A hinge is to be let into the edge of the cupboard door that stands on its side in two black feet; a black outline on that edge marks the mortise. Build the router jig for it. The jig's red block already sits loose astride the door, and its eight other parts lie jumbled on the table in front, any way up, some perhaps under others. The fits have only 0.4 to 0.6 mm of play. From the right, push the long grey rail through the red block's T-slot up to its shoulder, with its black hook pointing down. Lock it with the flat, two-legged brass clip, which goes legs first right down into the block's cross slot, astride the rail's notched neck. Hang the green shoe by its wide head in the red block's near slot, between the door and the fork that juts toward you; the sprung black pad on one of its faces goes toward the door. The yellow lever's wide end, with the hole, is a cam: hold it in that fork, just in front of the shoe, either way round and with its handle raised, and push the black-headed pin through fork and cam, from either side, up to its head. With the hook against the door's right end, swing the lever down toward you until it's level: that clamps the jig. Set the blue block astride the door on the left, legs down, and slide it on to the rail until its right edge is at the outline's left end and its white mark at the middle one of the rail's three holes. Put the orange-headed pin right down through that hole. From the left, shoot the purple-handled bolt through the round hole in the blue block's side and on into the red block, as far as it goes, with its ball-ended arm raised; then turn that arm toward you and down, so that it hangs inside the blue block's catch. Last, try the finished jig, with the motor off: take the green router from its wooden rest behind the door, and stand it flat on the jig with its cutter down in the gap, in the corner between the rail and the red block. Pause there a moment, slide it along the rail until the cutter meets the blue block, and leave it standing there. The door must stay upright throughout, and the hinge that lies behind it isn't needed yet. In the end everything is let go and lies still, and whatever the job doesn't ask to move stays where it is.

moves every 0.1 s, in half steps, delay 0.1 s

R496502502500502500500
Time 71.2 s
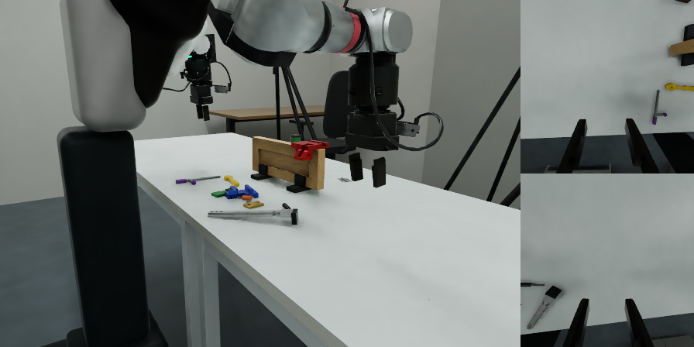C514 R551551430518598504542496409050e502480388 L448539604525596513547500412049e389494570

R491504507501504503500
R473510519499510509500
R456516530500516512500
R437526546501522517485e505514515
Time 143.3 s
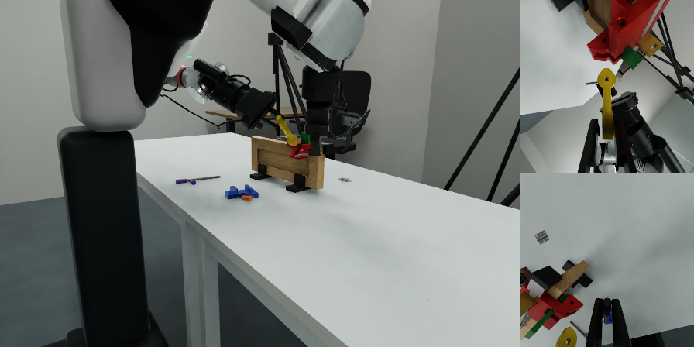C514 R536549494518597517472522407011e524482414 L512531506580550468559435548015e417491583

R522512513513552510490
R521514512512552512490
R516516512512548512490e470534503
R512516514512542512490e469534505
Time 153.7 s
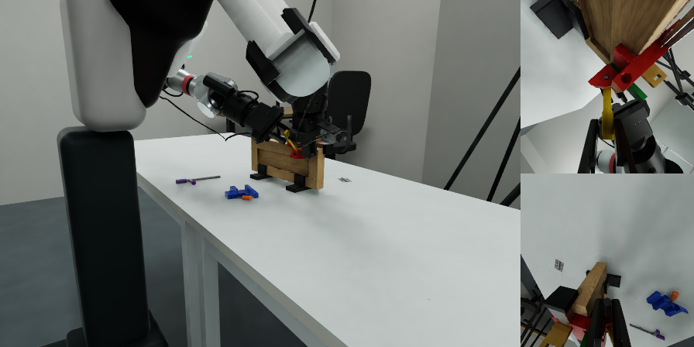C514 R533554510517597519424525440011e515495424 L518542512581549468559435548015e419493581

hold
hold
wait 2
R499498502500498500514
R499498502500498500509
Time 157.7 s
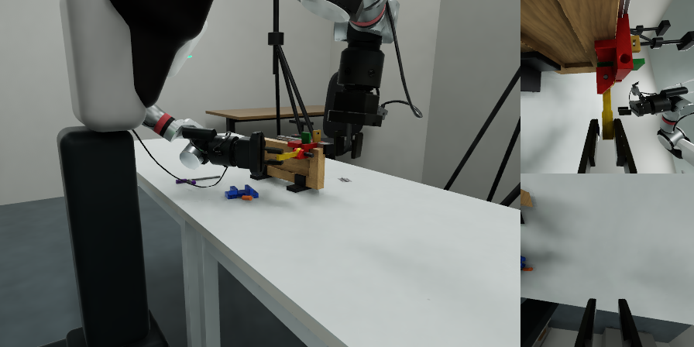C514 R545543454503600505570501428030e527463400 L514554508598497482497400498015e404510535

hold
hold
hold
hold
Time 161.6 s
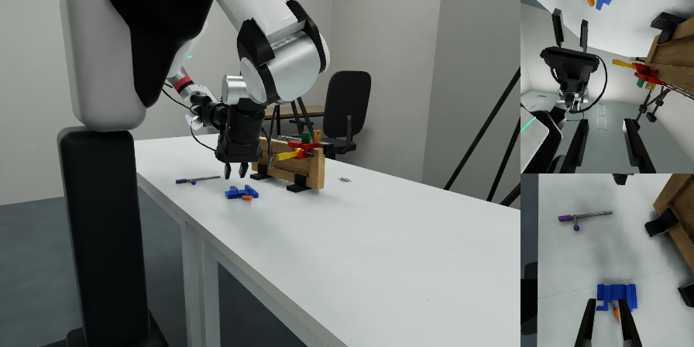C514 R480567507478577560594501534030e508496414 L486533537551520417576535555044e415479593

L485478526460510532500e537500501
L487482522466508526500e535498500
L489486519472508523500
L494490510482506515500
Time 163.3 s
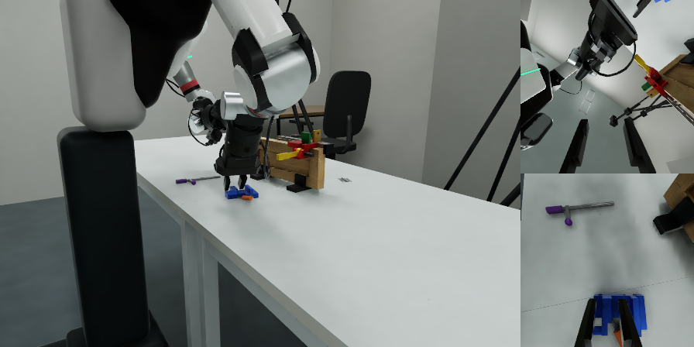C514 R479577510479577560594500534030e505499418 L483529543542505409566567534044e422479593

hold
hold
R500500500500500500477
R500500500500500500477
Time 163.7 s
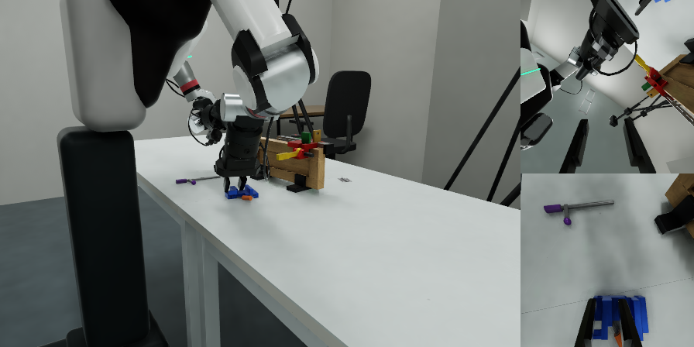C514 R479577510479577560594500534019e505500419 L483529543542505409566567534044e422479593

R500500500500500500489
R500500500500500500494
R500500500500500500494
R500500500500500500494
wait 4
R500496500
R500494500
R500476500
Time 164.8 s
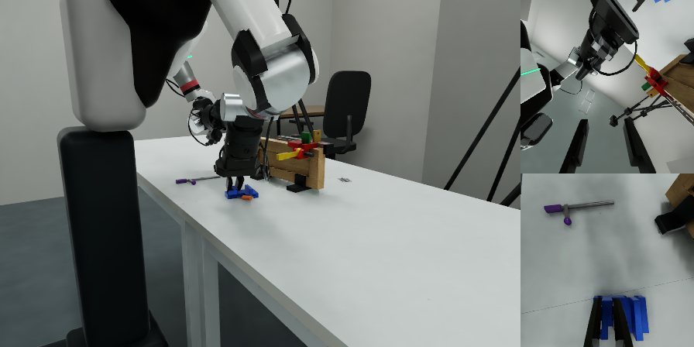C514 R479577511478577560594500534014e505499418 L483529543542505409566567534044e423479593

R503462499501502503490
R503448502502510513490 L503502495e521494501
R504442500502518520490 L505504491e526496499
R509446501503526530490 L515512472
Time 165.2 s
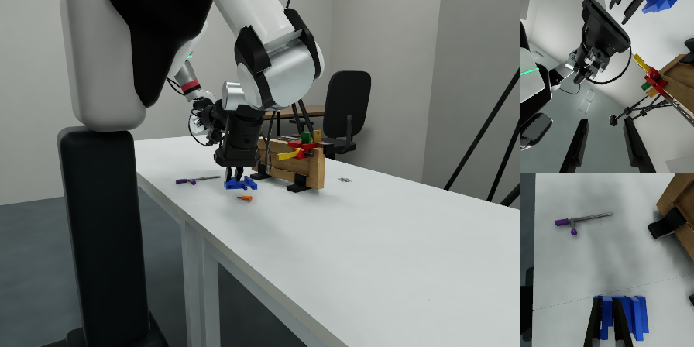C514 R479567511476574562596507528014e507497416 L483529542542504410566567534044e425479592

R508452498502532539490 L525520454
R513458498501536540490 L537530434498502499500
R513462498501536540490 L546536423
R514466499502536543490 L543530428
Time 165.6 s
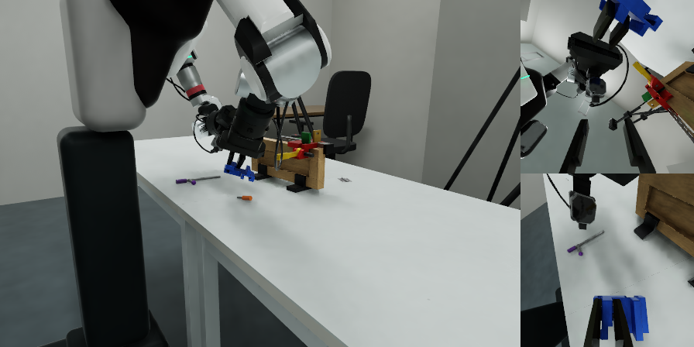C514 R480558511472566570593536504014e508494410 L490535529541504409567567533044e430484587

R514468499502536543490 L535524442
R518476497500536542490 L522516467e528514477
R516478496500536542490 L511508481e522504487
R519482495500538542490e476494469 L501504494
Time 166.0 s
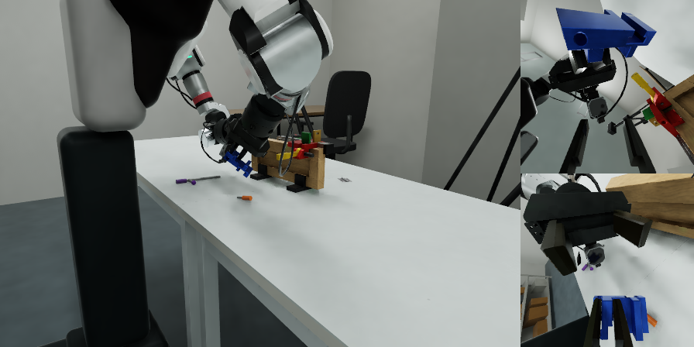C514 R483551511472555579575563483014e507491404 L495538521542504409567567533044e435489582

R519482495502538543490
R521486496502536543490
R520488498502536543490
R520490498500536542490
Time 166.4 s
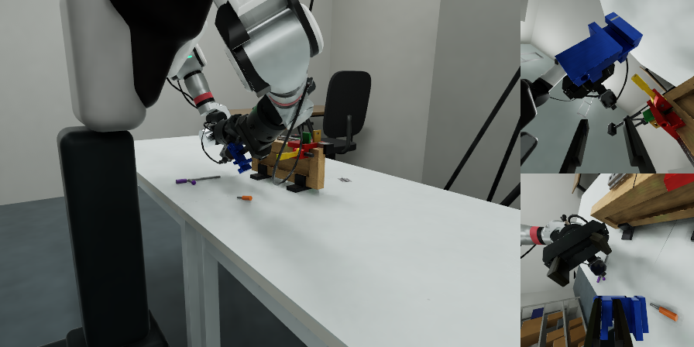C514 R487548511478545586545583468014e501491399 L495538521541504409567567533044e436489581

R518492497502536543490
R520492498502538543490
R520494498502538543490
R520496498502536543490
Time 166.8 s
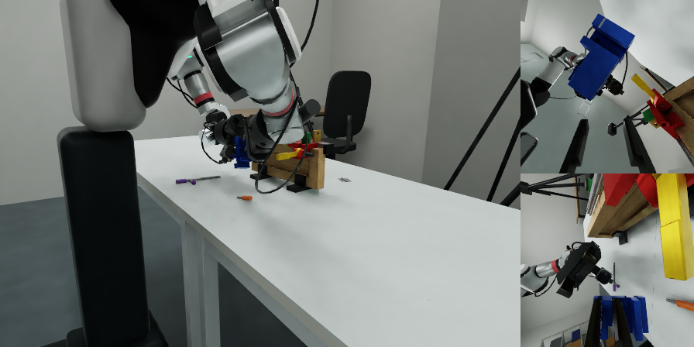C514 R491546511488538592507592462014e492492396 L495538521541504409567567533044e436489582

R520498498502536543490
R518498497502538543490
R517498499501538545490
R515500498501536545490
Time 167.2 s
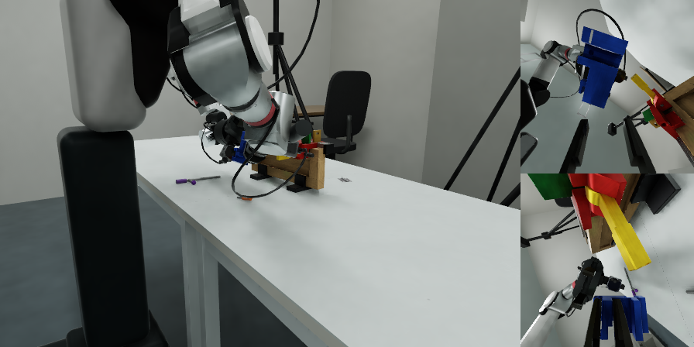C514 R494545511502535593468589467014e482495395 L495538521541504409567567533044e436489582

R515500498503534542490e442508503
R514500497502530536490e450506502
R511500497503526530490
R507498500503516518490
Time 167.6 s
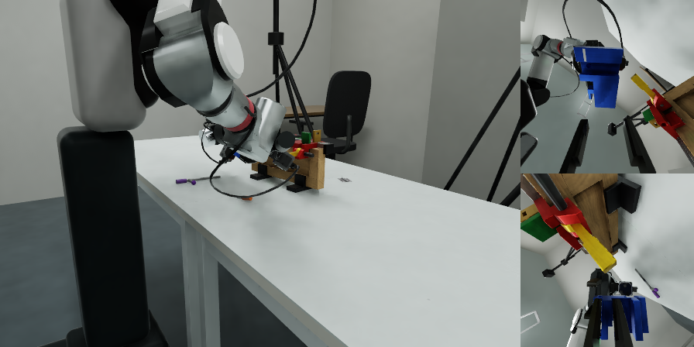C514 R497545510513536593440577479014e473496395 L495538521541504409567567533044e436489582

R503500499501508510490
hold
hold
hold
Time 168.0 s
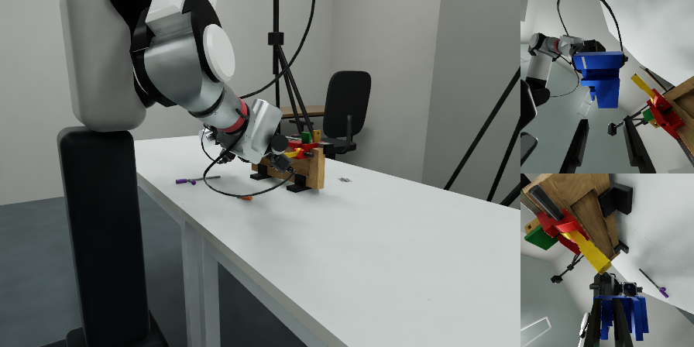C514 R498545510515536592436574481014e471496395 L495539521542504409567566533044e437489581

hold
L503500495
L504502489
L510502476
L513502466498500499500
L515500467
L513500470
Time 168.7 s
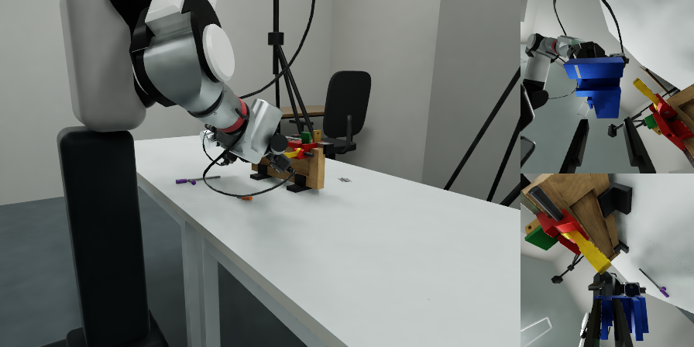C514 R498545510515536592436574481014e471496395 L497539516541503409567566533044e438490580

L509500482
L506498490
L505498496
L504498498
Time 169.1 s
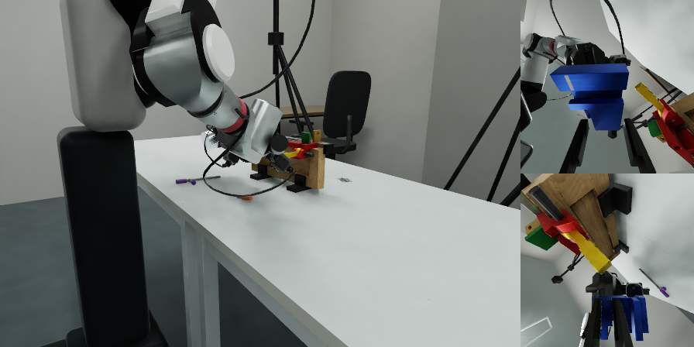C514 R498545510515536592436574481014e471496395 L499539513541503409567566533044e439491578

L501498498500500500477
L501498498498500499477
L502500501498500499487
L500500500500500500491
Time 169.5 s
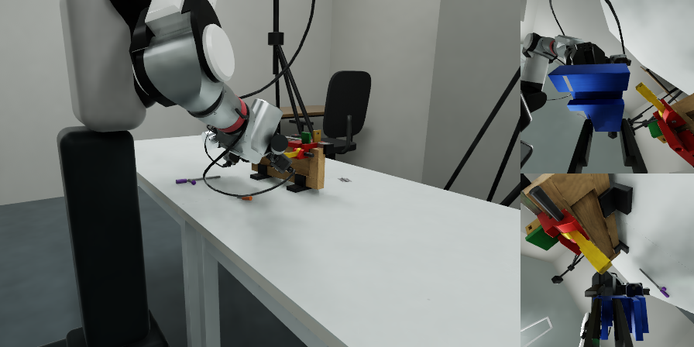C514 R498545510515536592436574481014e471496395 L499539513541503409567566533032e439491578

L500500500500498500491
L500500500500500500491
hold
hold
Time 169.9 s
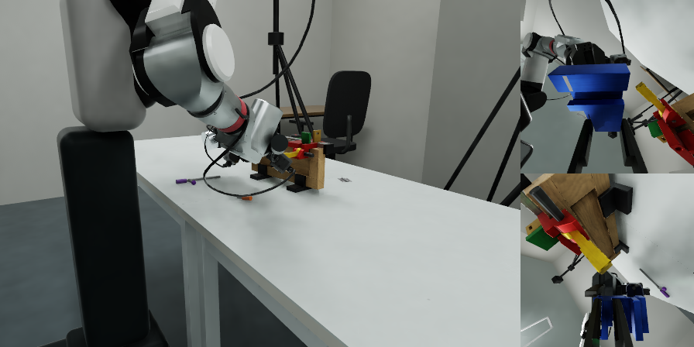C514 R498545510515536592436574481014e471496395 L499539513542503409567566533032e439491578

hold
hold
R500500500500500500514
R500500500500500500511
R500500500500500500507
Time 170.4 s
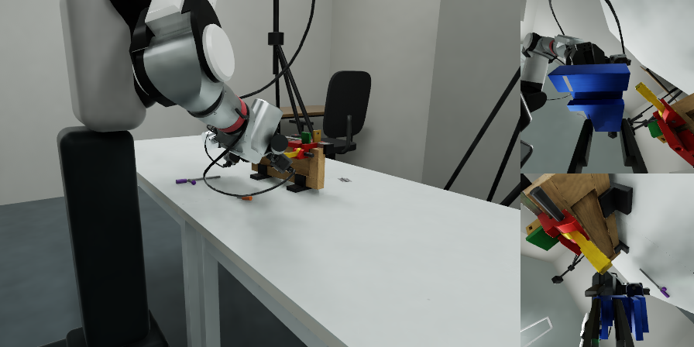C514 R498545510515536592436574481024e470496395 L499539513542503409567566533032e439491578

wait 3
R499498497
R500498493
R500492477
R499488462497498498500
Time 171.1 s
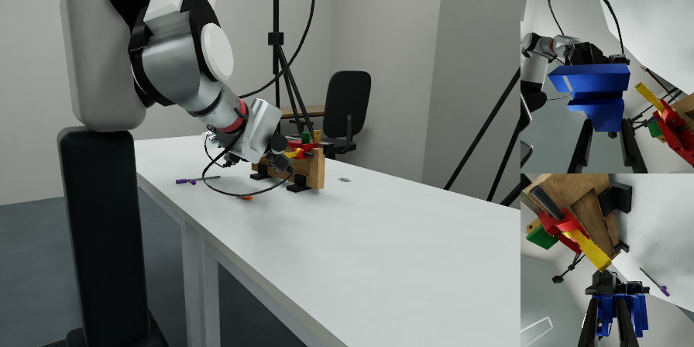C514 R498544509515535592436574482024e471494393 L499539513542503409567566533032e439491578

R506488448490490494500 L500500500503498499490
R515486439487484490500 L501500503504496498490
R533492441479474480506 L501500510516490493490
R542498446473466479506 L502500513525484489490
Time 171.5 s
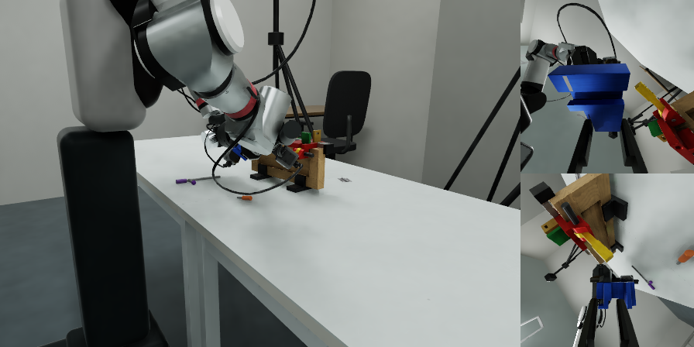C514 R500542497506544590443575467026e481485386 L499540513545507411568562539032e436489581

R552498452472462474500 L500498519534480486490
R551500454470460473500 L501500522543478484490
R551500454470460473500 L502498524546478486490
R554498453470460473500 L500498523547478488490
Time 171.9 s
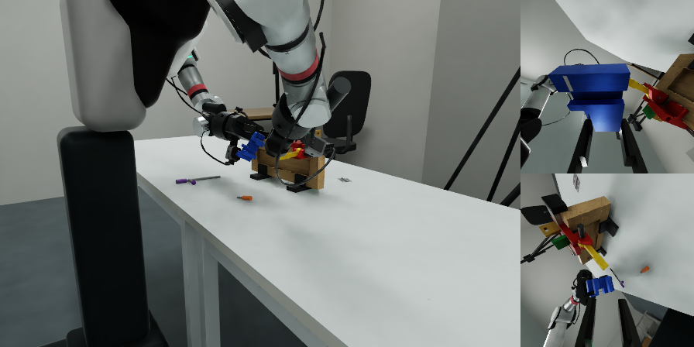C514 R510542487492563578470573438029e503471383 L500540517559527424566538565032e427483589

R554500453469460474500 L499498525548482489490
R558500453470460473500e557458522 L496498526549486492490
R558500453470460473500e546468525 L498498527551488493490
R560498454470462473500 L497498524551492496490
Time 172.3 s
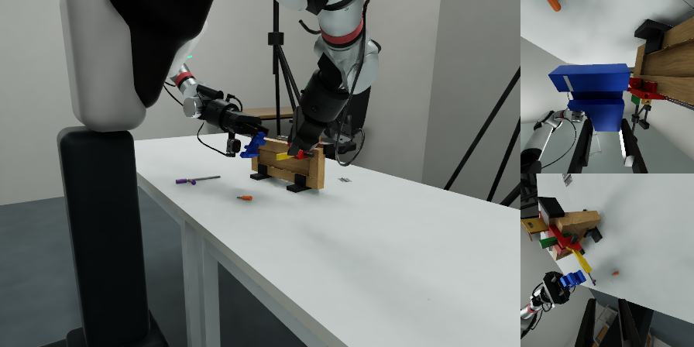C514 R520543476485580558504559419029e517460388 L500540523569547445560505580032e413480591

R560498454470462473500 L496498526551496500490
R557498455470462475500 L495498527552498503490
R559498456470462475500 L496498526551502505490
R559498456472460474500 L496496526551506508490
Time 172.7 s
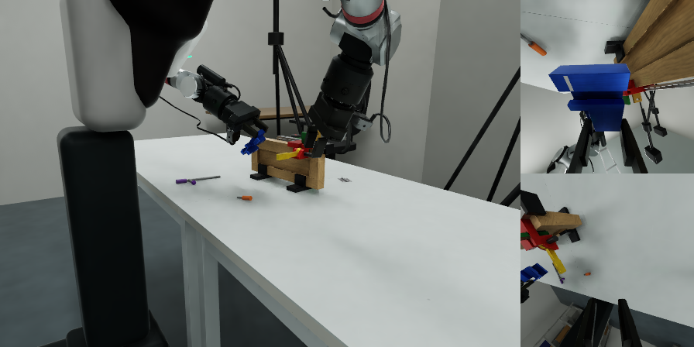C514 R531543466487593533537536414029e524456394 L499541528568566468560475576032e400484586

R558496458472462474500 L501494526551514508490e497520482
R555496458470462475500 L501494526548518510490e521512496
R547498465476468478500 L501494526545524515490
R539498474481474484500 L503492525545528515490
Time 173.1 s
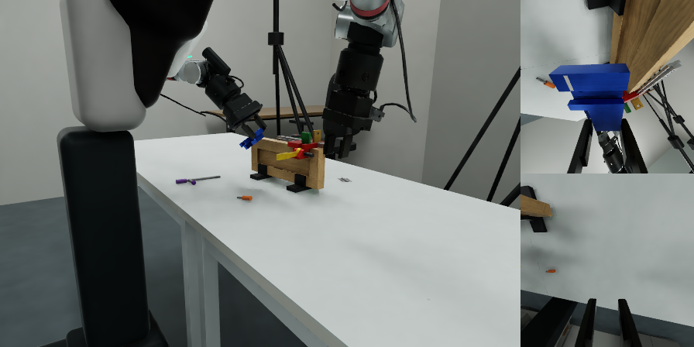C514 R542543456499599511563509423029e529456399 L499541534558580486572457555032e403486585

R522498483489484491500 L503492525542534516490
R513500494494492494500 L500494523537538520490
R507500497 L503494530534540521490
L503494530530542520490e572476515
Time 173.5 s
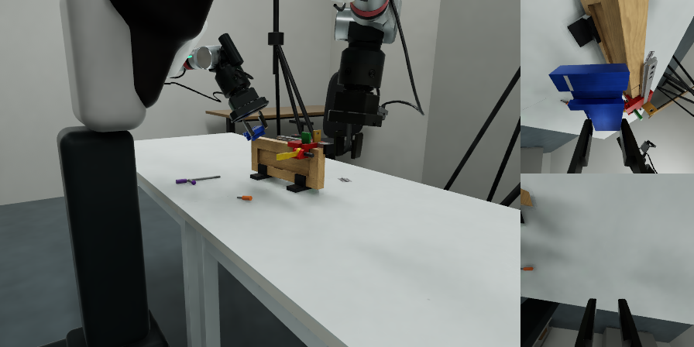C514 R545543454502600505570502428029e530456401 L498541539544590495588458521032e418481591

L502496527527544521490e566480507
L503496523522544522490
L503494523517546522490
L503494525515548521490
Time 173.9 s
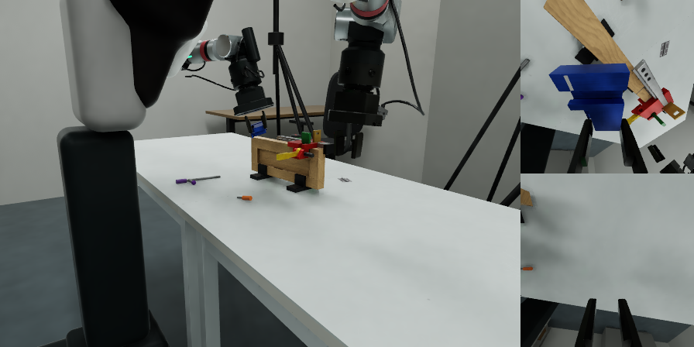C514 R545543454503600505570502428029e530456401 L498541544527596498595473484032e432476592

L502496524511550521490
L501496522508550521490
L501496522505548522490
L500496519503550523490
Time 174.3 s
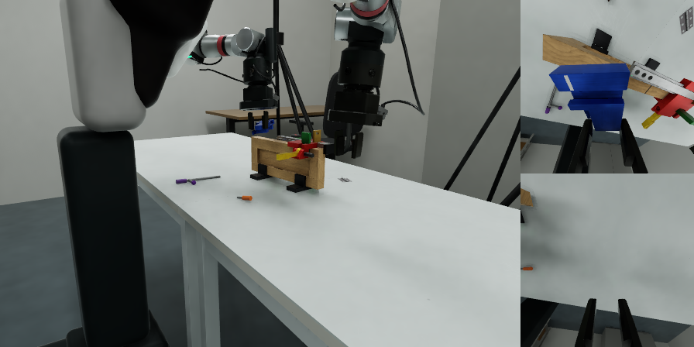C514 R545543454503600505570502429029e530456401 L498541548510599497585489449032e443472591

L500500519501546522490e549494476
L499504518500544519490
L497508512499532513490
L498512508499522509490
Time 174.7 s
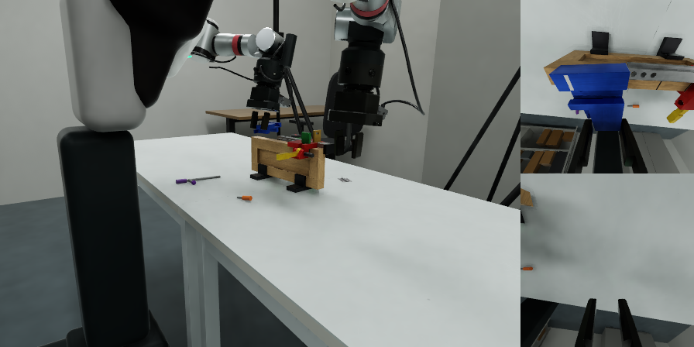C514 R545543454503600505570502429029e530456401 L498542552496600496567499426032e452471587

L497510505500512507490
L497506501e510486499
Le504486505
L499498506
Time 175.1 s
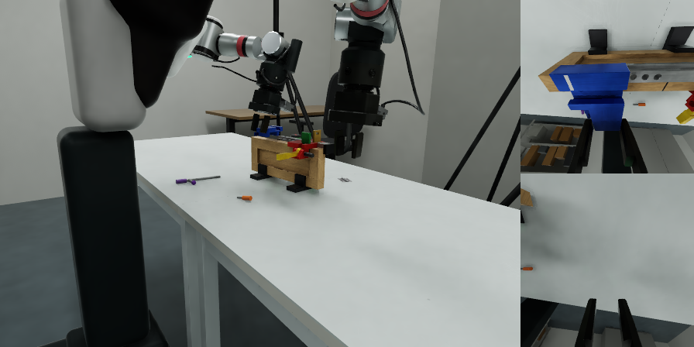C514 R545543454503600505570502429029e530456401 L498543552493600496563501423032e455470585

L499498506
L498498503
L498498503
hold
hold
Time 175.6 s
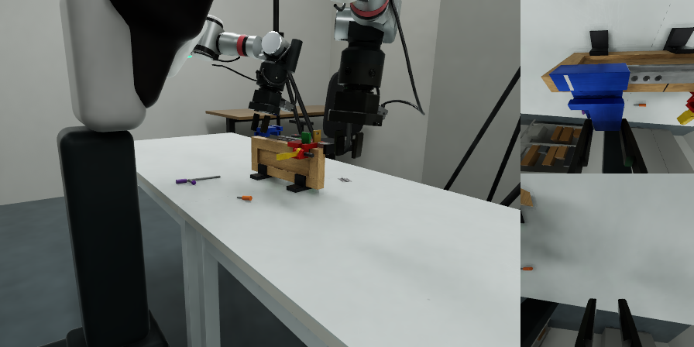C514 R545543454503600505570502429029e530456401 L498543552493600496563501422032e455470585

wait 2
L498504499
L498508499499500497490
L499514497
L498518499
L498518499
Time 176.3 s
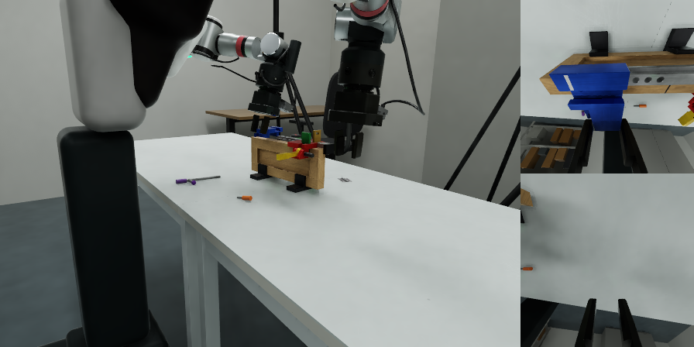C514 R545543454503600505570502429029e530456401 L498545552494600496563501422032e454470585

L498516499
L501510498
L501508498e503492502
L499506497e502492504
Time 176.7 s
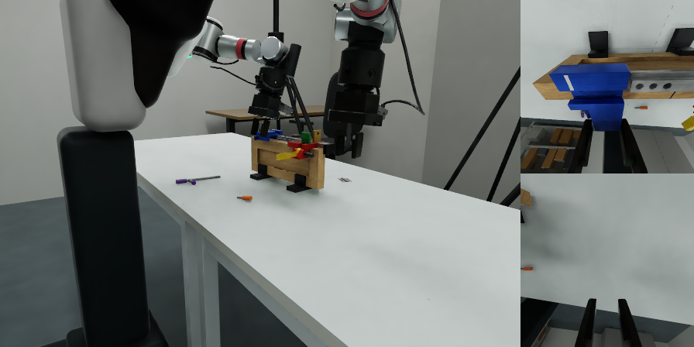C514 R545543454503600505570502429029e530456401 L498548552494600496563500422032e454471585

hold
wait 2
L500504500
L500506500498500499490
L501510498
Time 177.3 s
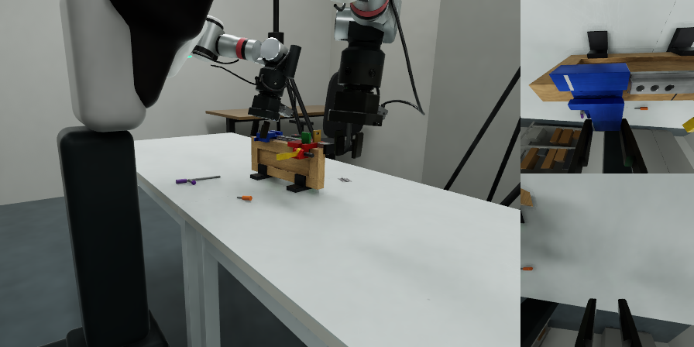C514 R545543454503600505570502429029e530456401 L498548552494600495563500422032e455470585

L501514498
L502512497
L500506496
hold
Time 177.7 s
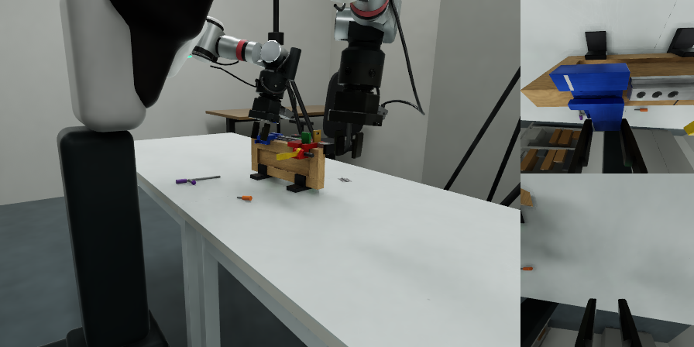C514 R545543454503600505570502429029e530456401 L498550552494600495563500422032e455471584

hold
hold
hold
hold
hold
L500502500
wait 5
L501500498
hold
L503500495
L504502493
L508502491
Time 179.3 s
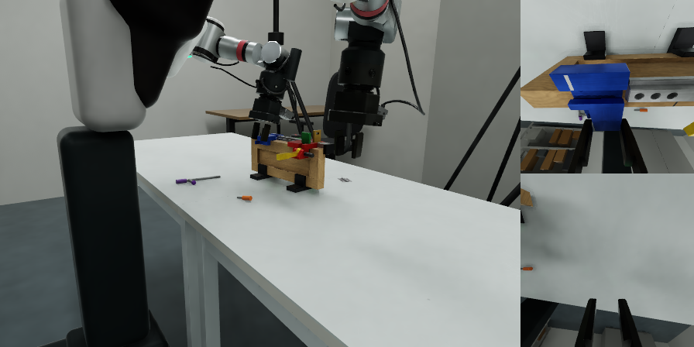C514 R545543454503600505570502429029e530456401 L498550551494600495563500422032e456471584

L508500491
L505500491
L503500495
hold
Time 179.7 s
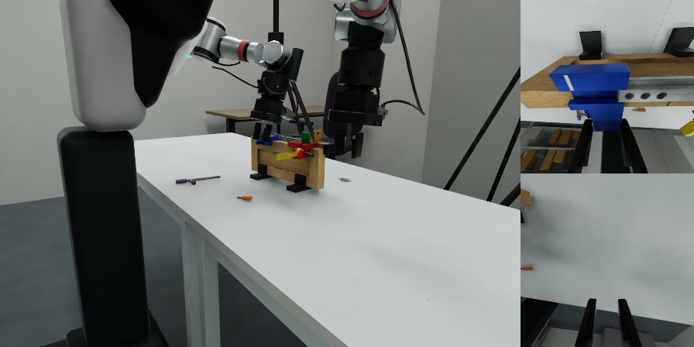C514 R545543454503600505570502429029e530456401 L499550550494600495563500422032e457472583

hold
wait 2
L501502498500500500514
L501500498500500500509
L500500500500500500505
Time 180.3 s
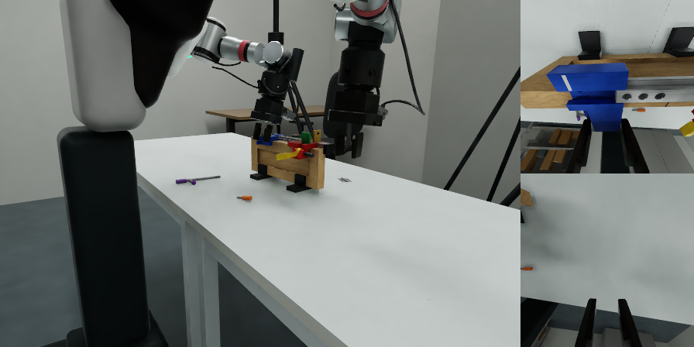C514 R545543454503600505570502429029e530456401 L499550549494600495563500422041e457472583

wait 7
L500496500
L500492500
L502478501500502500500
L504466505500504500500
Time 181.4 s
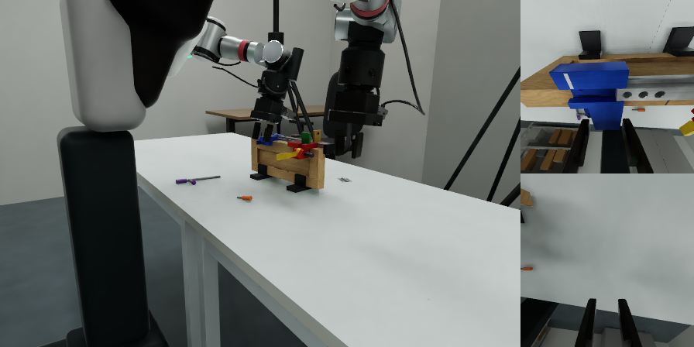C514 R545543454503600505570502429029e530456401 L499549550494600495562500422040e457471583

L507462509499514497500
L506462513499524495500
L506474517498536492487
L505488522499546490487
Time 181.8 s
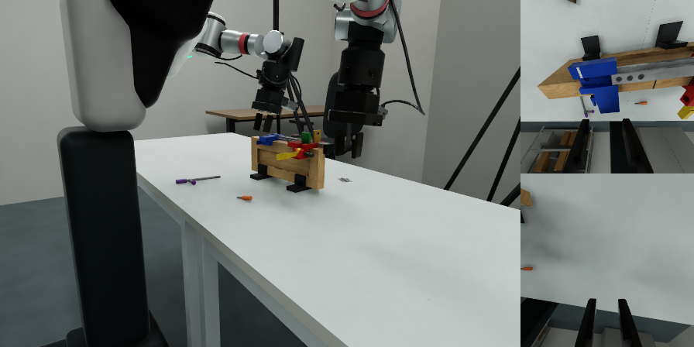C514 R545543454503600505570502429029e530456401 L500542552497600495548497412035e457467585

L503498525502548489492
L503502525500550488500
L504502524499552490500
L503502525499550490500
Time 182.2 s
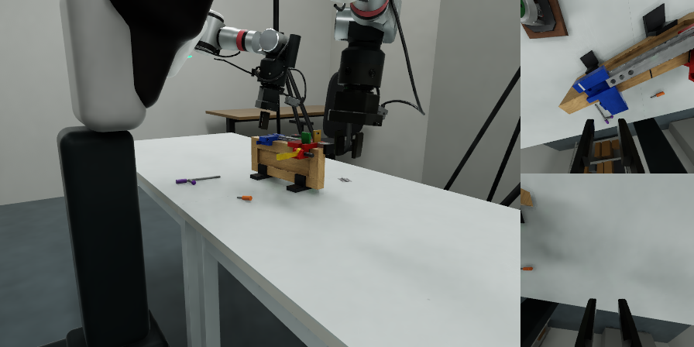C514 R545543454503600505570502429029e530456401 L501542557502600494511494401027e455465588

L504502524499550490500
L503504525499550490500
L502504524500550488500
L501504526500550488500
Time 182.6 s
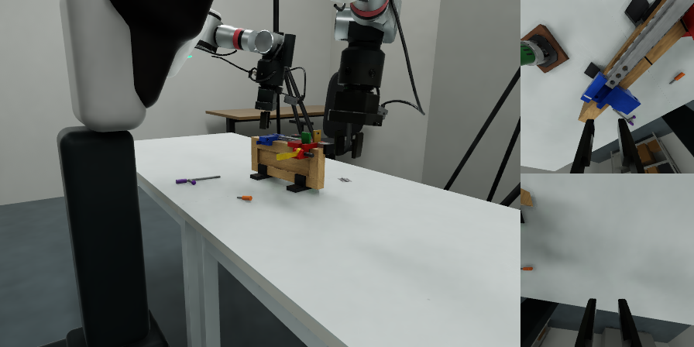C514 R545543454503600505570502429029e530456401 L502542563508599492472494404027e452463590

L502504524501550491500
L502504524501550491500
L503504523499550490500
L502506524499546490500
